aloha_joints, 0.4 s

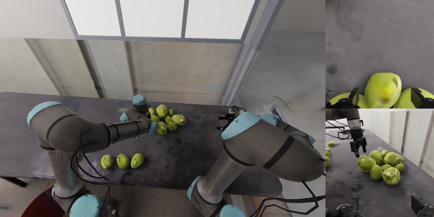R joints 45 -77 107 -80 -38 43, 531 -352 191, 29 83 -47, 95 -32 1, 87. L joints 60 -72 111 -138 -93 9, 561 120 69, 11 -12 -99, 63 78 -2, 88. Camera -102 -17 949, 70 4 -71, 6 -100 1
[1.045, -1.249, 1.935, -2.414, -1.619, 0.154, 1.00, 0.779, -1.340, 1.866, -1.401, -0.660, 0.756, 1.00]

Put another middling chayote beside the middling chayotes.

[1.041, -1.177, 1.952, -2.504, -1.619, 0.150, 1.00, 0.779, -1.340, 1.866, -1.401, -0.660, 0.756, 1.00]
